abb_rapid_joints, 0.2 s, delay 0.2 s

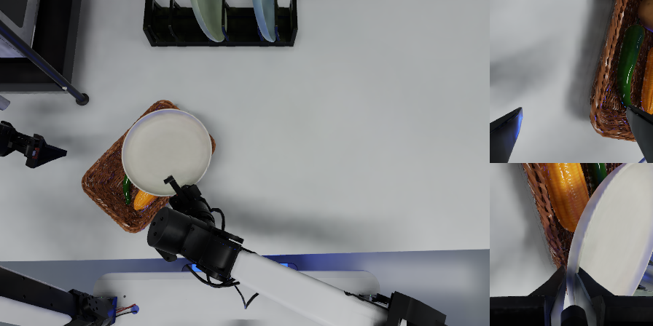R joints 68 106 76 -22 27 -63, 259 102 114, 62 32 -72, 61 38 69, 5. L joints 28 113 100 -85 28 51, 344 390 132, 10 -47 -88, -37 -84 40, 89. Camera 154 -20 767, 24 0 -97, -1 -100 0
T_ROB_R: MoveAbsJ [67.7,106.1,76.5,-22.5,27.4,-63.2], vmax, fine, tool0;
T_ROB_R: g_MoveTo 5.3;
T_ROB_L: MoveAbsJ [27.8,113.0,100.3,-84.6,28.1,50.5], vmax, fine, tool0;
T_ROB_L: g_MoveTo 88.6;

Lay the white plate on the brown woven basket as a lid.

T_ROB_R: MoveAbsJ [67.6,110.9,78.2,-14.6,19.7,-71.5], vmax, fine, tool0;
T_ROB_R: g_MoveTo 0.0;
T_ROB_L: g_MoveTo 89.4;
